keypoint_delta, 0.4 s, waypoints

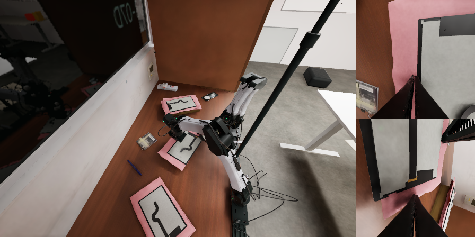R 147 786 601, -71 66 23, -57 -74 36, 0. L -6 782 555, 0 95 32, 81 18 -56, 0. Camera 835, 0 73 69, 100 0 0

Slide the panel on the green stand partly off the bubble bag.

R500500500500500500500500500 L510501492503502494502503494
